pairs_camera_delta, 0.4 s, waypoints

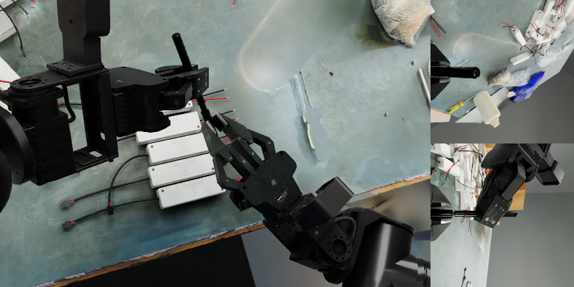R 0 -21 626, -66 -75 3, 71 -60 37, 11. L -25 -82 586, 67 -32 67, 74 29 -61, 12. Camera 719, 28 -23 -93

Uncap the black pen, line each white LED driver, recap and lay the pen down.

R: position x=+0 y=+0 z=+0 grip=-11 | L: position x=+3 y=+11 z=+9 rotation rx=-0.3 ry=+0.1 rz=+0.0 grip=-12
